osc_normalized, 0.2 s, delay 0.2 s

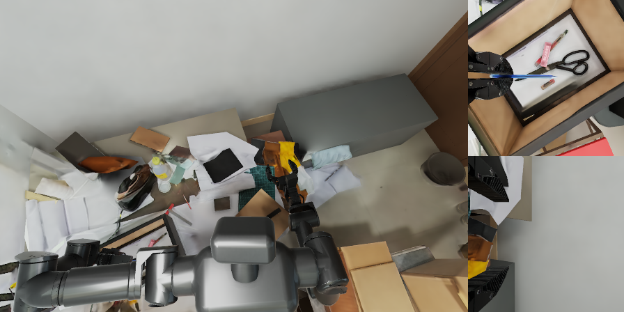R 490 -229 246, 96 15 -24, 16 -99 3, 105. L 69 567 159, -2 -5 -100, -98 18 1, 4. Camera 28 21 1394, 41 -2 -91, -6 -100 -1

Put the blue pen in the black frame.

[0.000, 0.000, 0.000, 0.000, 0.000, 0.000, -1.00, -0.041, 0.020, -0.183, 0.066, 0.000, 0.106, 1.00]
